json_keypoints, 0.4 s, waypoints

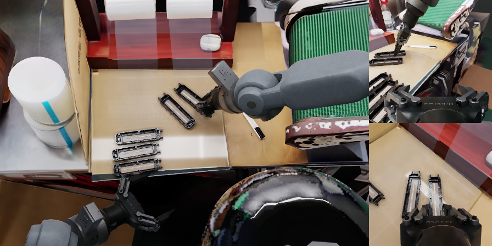R 494 -151 23, 46 22 -86, 42 -91 -1, 31. L 294 27 63, 21 -86 -47, -97 -24 0, 102. Camera 4 87 1161, 36 -15 -92, -37 -93 0
{"right": {"points": [439.2, -177.8, 126.0, 483.2, -127.7, 23.0, 504.8, -173.9, 22.4]}, "left": {"points": [268.9, 130.1, 119.4, 235.3, 12.7, 62.9, 353.5, 42.1, 62.8]}}

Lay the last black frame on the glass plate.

{"right": {"points": [440.6, -177.9, 125.9, 481.4, -120.1, 23.2, 510.1, -181.7, 22.5]}, "left": {"points": [269.2, 129.6, 119.5, 235.6, 12.2, 63.0, 353.8, 41.6, 62.9]}}
